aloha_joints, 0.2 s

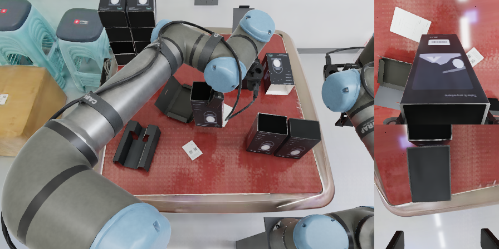R joints -80 -68 -113 -92 84 -71, 345 -399 275, -2 -9 -100, 99 -16 -1, 87. L joints -120 -97 -92 -85 105 67, 415 -19 256, 5 24 -97, -99 13 -2, 74. Camera -49 54 928, 47 0 -88, 1 -100 0
[-2.102, -1.695, -1.610, -1.482, 1.832, 1.164, 0.84, -1.390, -1.193, -1.975, -1.600, 1.469, -1.232, 1.00]

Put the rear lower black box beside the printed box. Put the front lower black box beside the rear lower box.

[-2.276, -1.842, -1.469, -1.610, 1.925, 0.987, 0.39, -1.715, -1.266, -1.893, -1.567, 1.626, -1.562, 1.00]
